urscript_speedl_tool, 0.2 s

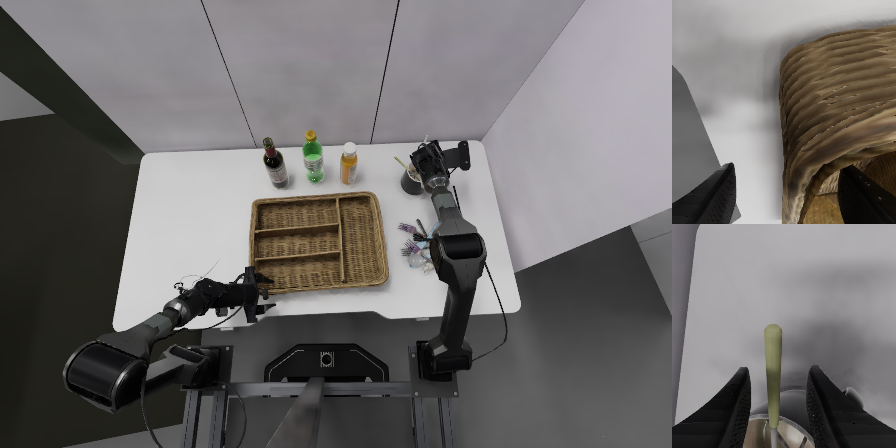R 328 888 507, 47 81 34, 12 32 -94, 30. L -182 945 141, 52 84 16, -9 -13 99, 57. Camera 1012, 1 94 35, 100 -1 0

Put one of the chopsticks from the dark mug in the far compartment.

speedl(in_tool([0.000, -0.002, 0.001, 0.00, 0.00, 0.00]), a=5) # right
rq_move(177) # right
speedl(in_tool([0.000, 0.000, 0.000, 0.00, 0.00, 0.00]), a=5) # left
rq_move(114) # left
